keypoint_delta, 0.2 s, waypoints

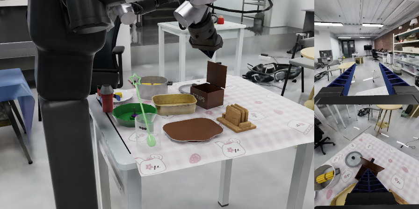R 208 295 1232, 33 66 67, 90 0 -44, 0. L 129 51 1422, 93 -33 15, 17 4 -98, 75. Camera 495, 0 37 93, 100 1 0

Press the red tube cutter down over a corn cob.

R500500500 L496514493503511490505503499
